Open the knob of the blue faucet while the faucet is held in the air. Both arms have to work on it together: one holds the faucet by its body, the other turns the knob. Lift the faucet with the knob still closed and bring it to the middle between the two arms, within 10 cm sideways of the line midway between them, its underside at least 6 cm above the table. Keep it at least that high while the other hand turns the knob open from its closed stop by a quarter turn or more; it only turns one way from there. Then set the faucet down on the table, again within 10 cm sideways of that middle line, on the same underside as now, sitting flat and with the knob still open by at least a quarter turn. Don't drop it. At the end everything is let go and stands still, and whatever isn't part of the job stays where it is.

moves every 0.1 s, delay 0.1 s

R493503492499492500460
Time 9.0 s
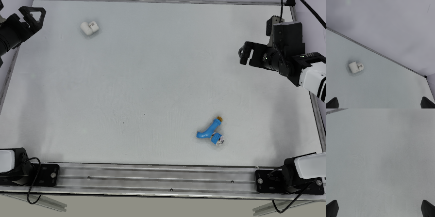C565 R573683386483572567596526496094 L407655400533533588577436495094

R486506485497484500460
R482510473497471495468
R479510465498460491493
R479509458500450486495
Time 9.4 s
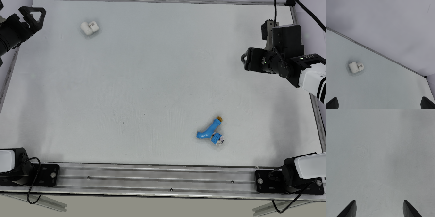C565 R570687382475575561597525508051 L407655400533533588577436495094

R479507455502443483500
R478507454503439481500
R478508453503437481500
R478507454504435481500
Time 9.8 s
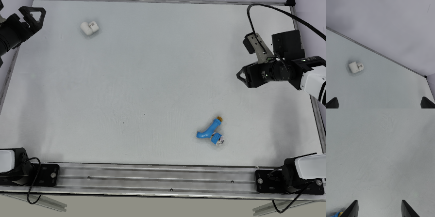C565 R565692369461582541581510558049 L407655400533533588577436495094

R477504457505434481500
R475504460505433481500
R476506461504433481500
R478509462503433481500
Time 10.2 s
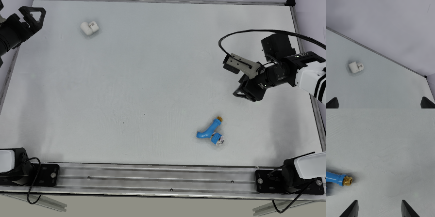C565 R557694358459590518534497594048 L407655400533533588577436495094

R480511463503434481500
R482514465503435481500
R482515467504436482500
R486516473503442484500
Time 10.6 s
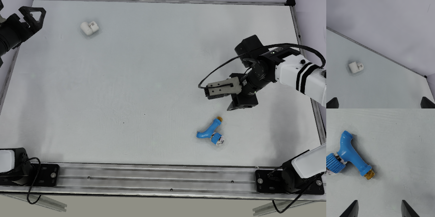C565 R549700348471596496471495595048 L407655400533533588577436495094

R489516478502448486500
R494513486501460489500
R497510491500469492500
R501503496500480495500
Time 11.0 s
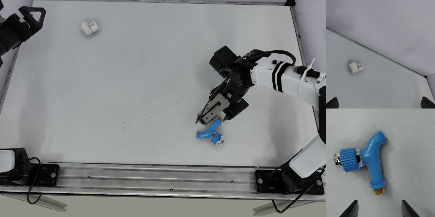C565 R544706343485598488433499574048 L407655400533533588577436495094

R502498498500488497500
R501495499500493498500
R501494498499496498500
R500494498499497499500
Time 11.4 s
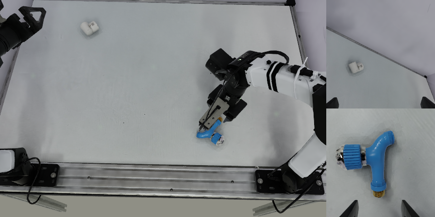C565 R545707343488599488427499569048 L407655400533533588577436495094

R500494498499497499500
R500496498499497499500
R501498497
R501500497
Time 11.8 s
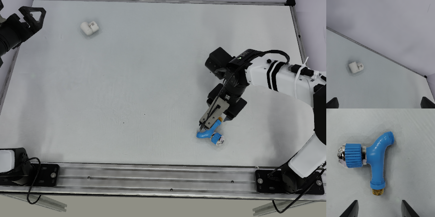C565 R544705343488599488426499567048 L407655400533533588577436495094

R501501498
hold
hold
hold
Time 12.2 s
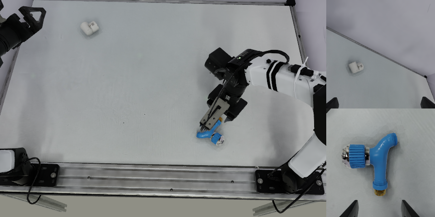C565 R545706342489599487425501566048 L407655400533533588577436495094

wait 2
R493509504503500502500
R486519507505499504500
R487529504504499504500
R492538499502499502500
R499538494500501500500
R500534494499501500500
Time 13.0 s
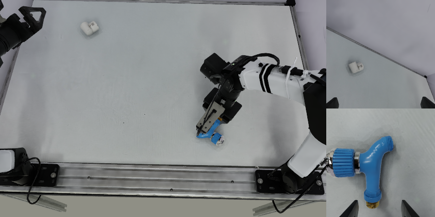C565 R542714342489599488423499564048 L407655400533533588577436495094

R501526495499502500500
R502521495499502500500
R502514495
R502509496
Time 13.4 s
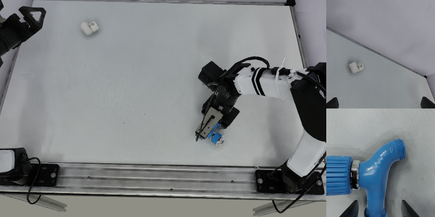C565 R542720341490599486423501563048 L407655400533533588577436495094

R501506497
R501506497
R502506496
R502505496
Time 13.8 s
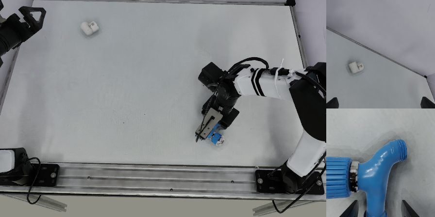C565 R542720341489599487423500563048 L407655400533533588577436495094

R502505496
R501503498
R499501499
hold
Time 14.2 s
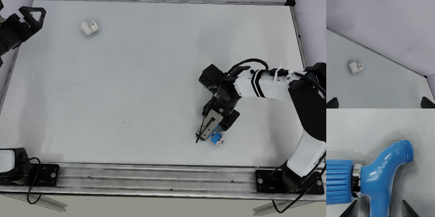C565 R543722341490599487424501565048 L407655400533533588577436495094

hold
hold
hold
R500500499500500500460 L505504497498500499481
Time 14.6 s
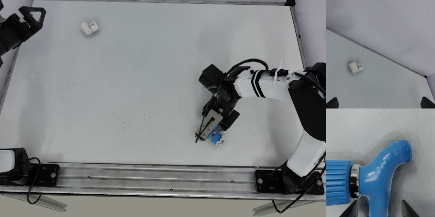C565 R543722341489599487424500565048 L407655400533533588577436495094

R500500499500500500460 L510508493496500498481
R501499497499500499466 L522513486493502495488
R503499496498500499476 L533517480490503493500
R503491494498500500476 L545518473489505489500
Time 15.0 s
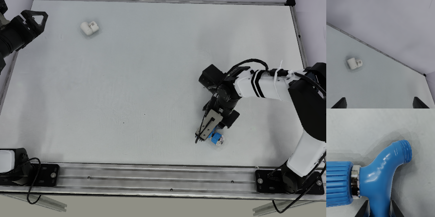C565 R543722341489599487424501565025 L412658398537537586574433497076

R504483492498500500476 L553519470488505487500
R503469491496510501490 L558521467486505485500
R501456491495520502490 L559522467485505484500
R489441503494538504490 L558521469485505483500
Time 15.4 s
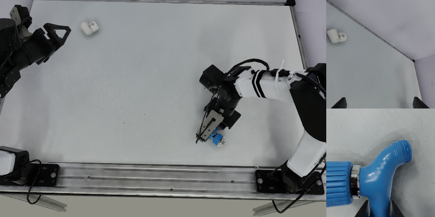C565 R544719338490598484428504569025 L431664387550542576565424498076

R477431516493552506490 L557520470485504483500
R459436532492564506490 L558517471486504482500
R451446540489571505490 L561513473488505481500
R447464542485575503490 L563515476487505480500
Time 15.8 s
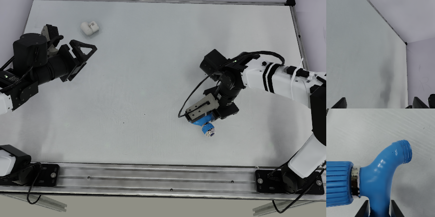C565 R536704344479597488461503592025 L448671376561546565556417506076

R445481541482577501490 L564517477486505480500
R446492539480578500490 L563518482486505481500
R444492538481578500490 L561518485486505481500
R446488537484572502490 L552517493487503484500
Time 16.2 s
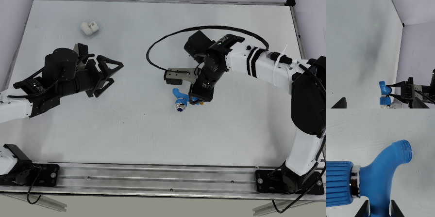C565 R520701357472596491538520590025 L469681366573547549544412518076

R450486537487566502490 L545516498488502486500
R462486530491552502490 L533508504492501489500
R470486526494541502490 L527499508496501490500
R483488517498527502490 L521487508500501491500
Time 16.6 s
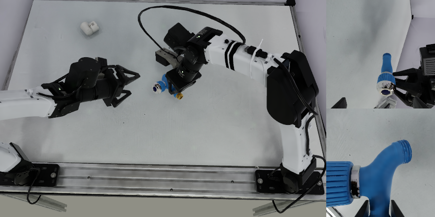C565 R507701364469595495578529555025 L477693365575551542541414532076

R491487513501516501490 L518479508503502491500
R496488512503509501490 L515477505504502492500
R496487512504505502490 L514479504504502493500
R496487512505503502490 L512482503503502495500
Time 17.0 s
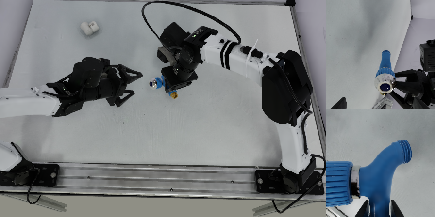C565 R506701364469595495585530544025 L479692366576548542537413532076

R496487512505502502490 L512483503503502495500
R496488511505501502490 L510485503503502496500
R497490509504500502490 L507491502502502497500
R499495505 L503498500
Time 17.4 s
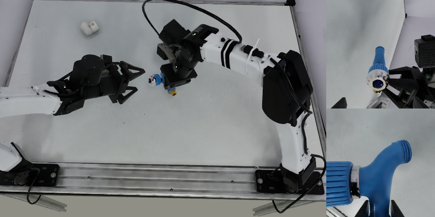C565 R505698367467595499585530543025 L482687367579544543534411529076

R500498503
R500498501
R499498501
hold
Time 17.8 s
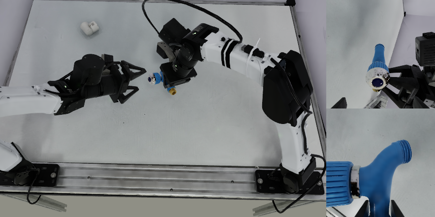C565 R505698367468595499585529544025 L482687366580544542534411529076

R499498500
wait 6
L505502504501500500500
L512504508502499499500
L518508511
L521510512501500499500
L519508512
L516504513
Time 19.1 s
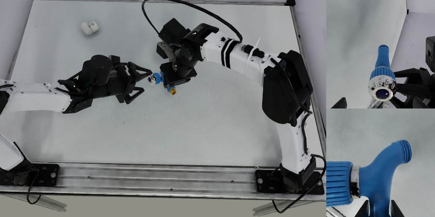C565 R505698367468595499585529544025 L488692368580545540535411529076

L512501510
L510500508
L506499506
L503499505
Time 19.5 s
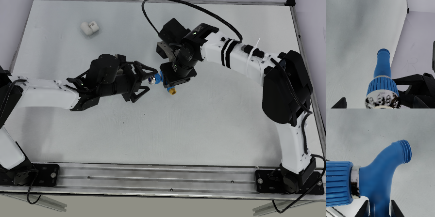C565 R505698367467595500585529544025 L491694370581544539535411528076

L501498504
L500498504
L500498504
L500498504
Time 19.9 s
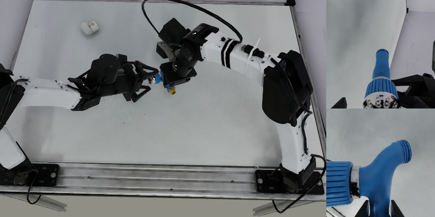C565 R505698367467595500585529544025 L492693370581543540534410528076

L500499503
L500499502
hold
hold
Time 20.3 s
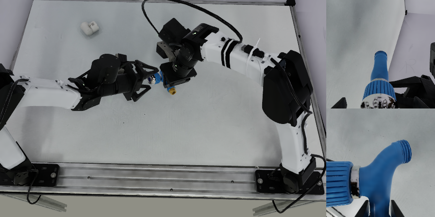C565 R505698367467595500585529544025 L492693371580543541533410528076

hold
hold
hold
L500501500500500500460
L500502501500500500460
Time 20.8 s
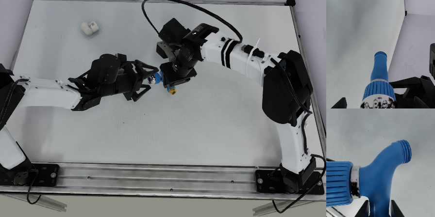C565 R505698367467595500585530544025 L492693371580543542533410529069

L500502501500500501464
L499501502500499501488
L499501503511503507489
L499500503522507513489
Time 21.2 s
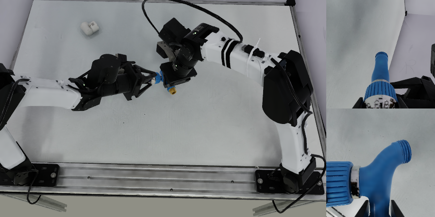C565 R505698367467595500585529544025 L492693371580543542533410528038

L499499503540515524490
L499498503555521532490
L499498502565526538490
L499498502570528541490
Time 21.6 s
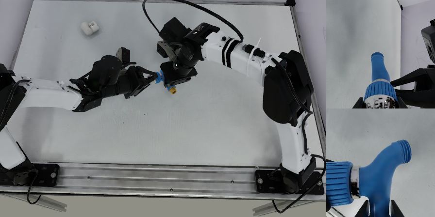C565 R505697368467594500585530544025 L492693372578542545553417486038

R499502499 L499499501573530543490
R499504498 L498501500574531544490
R498505497 L497502498575531545490
R498505496 L497503497576531545490
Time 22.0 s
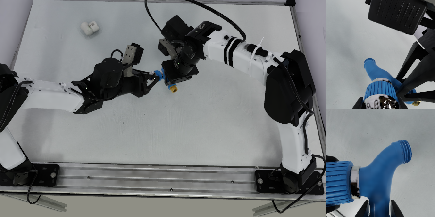C565 R506697368466594501585530543025 L493692373577540549563459434038

R498505496 L496504497576532546490
R498505496 L495506497577532548490
R498505497 L495508497568529544490
R498505497 L494509498560525540490
